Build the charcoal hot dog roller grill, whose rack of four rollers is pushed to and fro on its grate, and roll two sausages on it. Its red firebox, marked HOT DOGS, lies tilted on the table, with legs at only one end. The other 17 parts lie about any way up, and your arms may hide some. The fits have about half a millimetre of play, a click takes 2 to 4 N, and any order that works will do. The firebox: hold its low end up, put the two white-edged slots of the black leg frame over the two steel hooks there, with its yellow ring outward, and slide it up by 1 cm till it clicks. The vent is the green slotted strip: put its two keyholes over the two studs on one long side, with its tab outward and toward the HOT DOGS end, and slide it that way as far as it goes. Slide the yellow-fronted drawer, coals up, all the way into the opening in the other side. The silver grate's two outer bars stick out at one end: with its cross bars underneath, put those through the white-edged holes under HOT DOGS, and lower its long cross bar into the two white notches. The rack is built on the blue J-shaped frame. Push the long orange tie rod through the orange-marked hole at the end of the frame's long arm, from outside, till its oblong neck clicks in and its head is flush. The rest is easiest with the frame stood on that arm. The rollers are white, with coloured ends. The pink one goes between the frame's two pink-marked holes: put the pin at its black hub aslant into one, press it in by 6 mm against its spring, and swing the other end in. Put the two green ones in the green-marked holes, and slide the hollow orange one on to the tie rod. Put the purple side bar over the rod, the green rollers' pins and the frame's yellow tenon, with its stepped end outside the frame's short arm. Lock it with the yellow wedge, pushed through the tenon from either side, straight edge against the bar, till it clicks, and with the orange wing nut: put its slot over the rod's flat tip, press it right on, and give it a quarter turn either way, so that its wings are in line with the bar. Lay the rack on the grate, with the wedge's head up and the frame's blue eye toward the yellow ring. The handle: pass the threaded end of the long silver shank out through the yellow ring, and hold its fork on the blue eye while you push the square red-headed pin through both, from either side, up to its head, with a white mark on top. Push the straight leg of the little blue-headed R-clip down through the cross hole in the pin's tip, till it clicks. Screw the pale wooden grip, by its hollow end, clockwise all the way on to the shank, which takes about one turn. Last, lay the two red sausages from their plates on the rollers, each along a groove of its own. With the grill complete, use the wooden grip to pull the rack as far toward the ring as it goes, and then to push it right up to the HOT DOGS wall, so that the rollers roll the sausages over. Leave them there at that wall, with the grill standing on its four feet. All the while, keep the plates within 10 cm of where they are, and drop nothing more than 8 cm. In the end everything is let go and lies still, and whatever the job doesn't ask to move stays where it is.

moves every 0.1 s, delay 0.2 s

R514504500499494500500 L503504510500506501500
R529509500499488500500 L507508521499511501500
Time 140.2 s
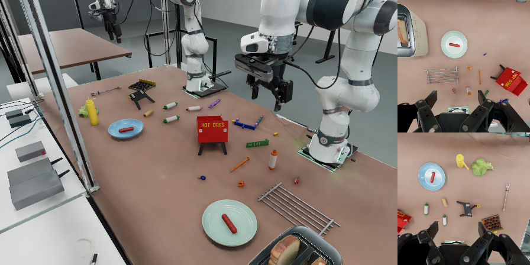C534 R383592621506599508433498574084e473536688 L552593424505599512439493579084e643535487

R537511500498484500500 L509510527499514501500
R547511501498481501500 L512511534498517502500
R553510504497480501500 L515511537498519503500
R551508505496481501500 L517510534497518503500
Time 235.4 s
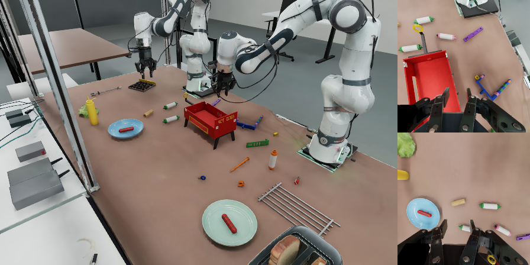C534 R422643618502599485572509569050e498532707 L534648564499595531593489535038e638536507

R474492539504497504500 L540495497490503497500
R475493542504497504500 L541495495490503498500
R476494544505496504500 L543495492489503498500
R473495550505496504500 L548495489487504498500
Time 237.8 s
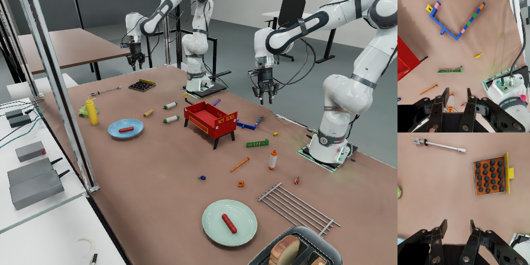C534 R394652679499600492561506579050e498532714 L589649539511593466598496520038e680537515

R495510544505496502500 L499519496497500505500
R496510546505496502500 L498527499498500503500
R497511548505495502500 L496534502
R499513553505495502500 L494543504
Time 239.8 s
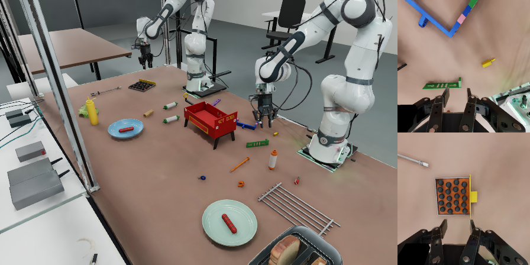C534 R401665725500600495551504586050e500533718 L592682536509592461598499519038e655534516

R503505523505497501500 L499503504
R503505523505497500500 L498503504
R503505521505498500500 L498502504
R501503519505498500500 L498502504
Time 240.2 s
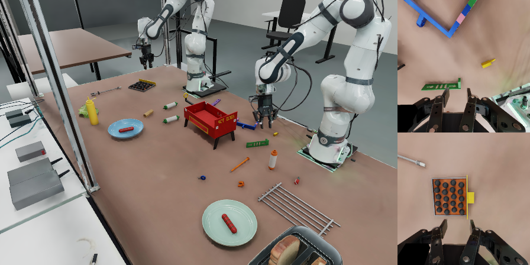C534 R402666728500600495551504586050e500533718 L592683536509592461598499519038e654535516

R500503517505498500500 L498502504
R499502516505498500500 L498502504
R499502516505498500500 L498502504
R499502516505498500500 L499502503
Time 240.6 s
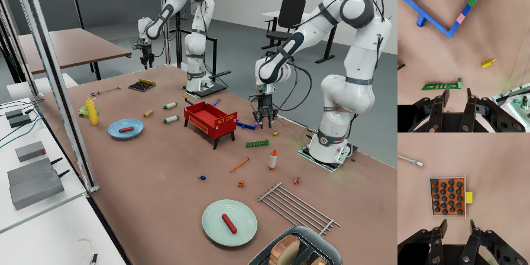C534 R403667729500600495551504586050e501533718 L592683536509592461598499519038e654535516

R499502516505498500500 L500502502
R499502516505498500500 L500502501
R498502513504498500500
R498502508503499500500
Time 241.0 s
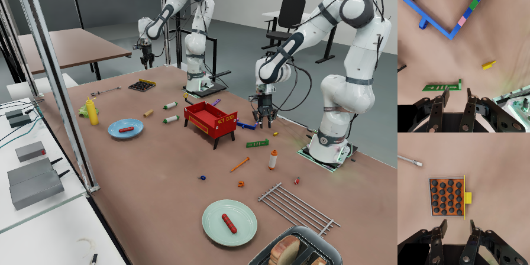C534 R403667731500600497550503587050e500533718 L592683537508592462598500519038e654535516

R498501504
R498500502
R498499501
R498498501
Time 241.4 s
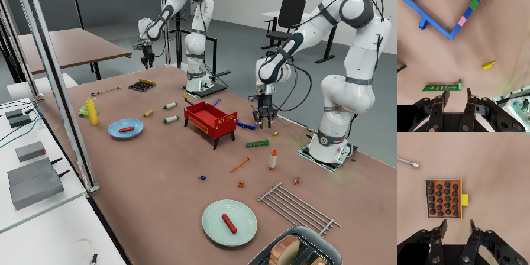C534 R403668733500600499549501587050e500533718 L591683537508592462598500519038e654535516

R498498501
R498498500
R498498500
R498498500
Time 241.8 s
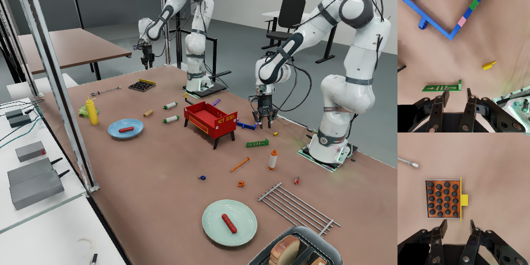C534 R403668733500600499549500587050e499533718 L592684537508592462598500519038e654535516

R498499500
R498499500
R498499501
R498499501
R498499501
R498499501
R498499501
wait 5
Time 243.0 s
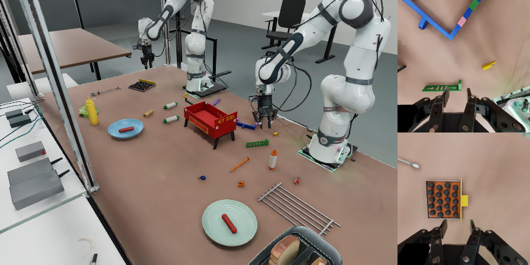C534 R403667733500600500549500587050e499533717 L592684537508592462598500519038e653535516

L501508496
L502517492
L503526489
L506531489
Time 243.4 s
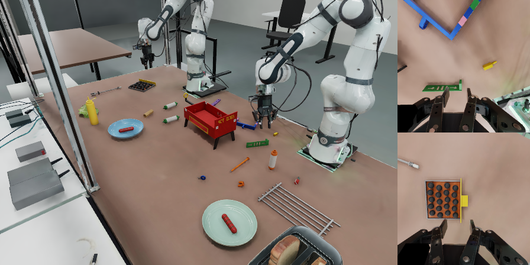C534 R403668734500600500549500587050e499533717 L591684536507592462598501519038e652535515

L507526494503499497500
L507523496503499497500
L505519496
L503516494
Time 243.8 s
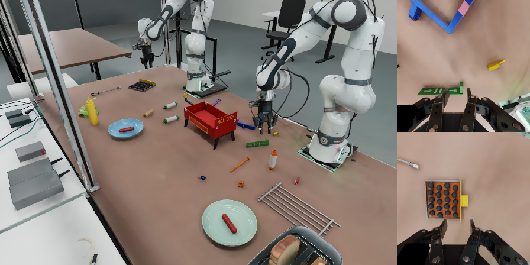C534 R403668734500600500549500587050e499533717 L592691533506592462598501519038e644535513

L503512495
L503511495
L502510495
L502510494
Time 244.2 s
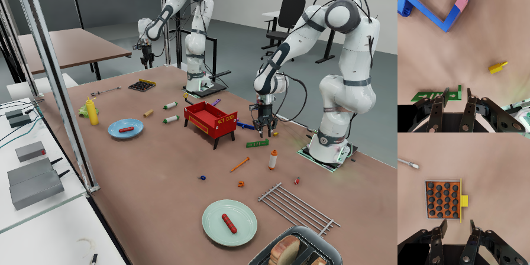C534 R403668734500600500549500587050e499533717 L592695532507592463598500518038e637537510

L502510495
L503509495
L503508496
L502506497
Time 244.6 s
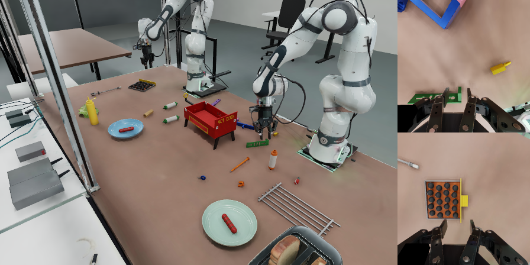C534 R403668734500600500549500587050e499533717 L592698531507592463598500518038e633537509

L501504497
L501503498
L500502498
L500501498
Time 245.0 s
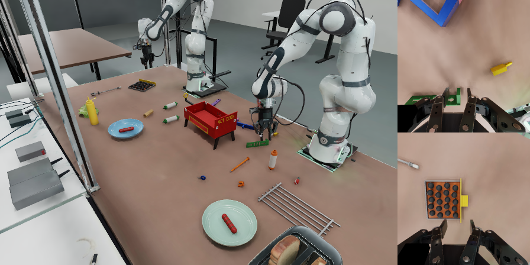C534 R403668733500600500549500587050e499533717 L593699530507593463598500519038e631538508

L500501498
L500501498
L500501498
L500501498
L500501498
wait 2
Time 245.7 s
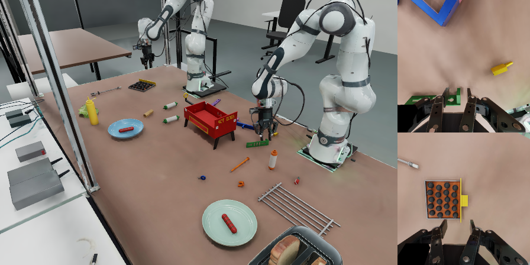C534 R403668733501600500549500587050e499533717 L593699530507593463598500519038e631538507

hold
hold
L500499501500500500462
L500499500500500500462
